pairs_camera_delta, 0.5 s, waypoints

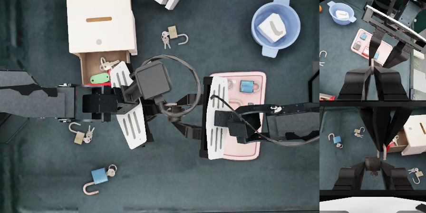R 37 16 684, -71 -6 70, 5 -100 -3, 31. L 8 0 649, 71 2 70, 28 91 -31, 2. Camera 869, 0 2 -100

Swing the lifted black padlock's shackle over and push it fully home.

R: position x=+0 y=+1 z=+0 rotation rx=-0.3 ry=+0.0 rz=+0.2 grip=-31 | L: position x=-2 y=+11 z=+2 rotation rx=+47.9 ry=+1.5 rz=+47.9 grip=-2
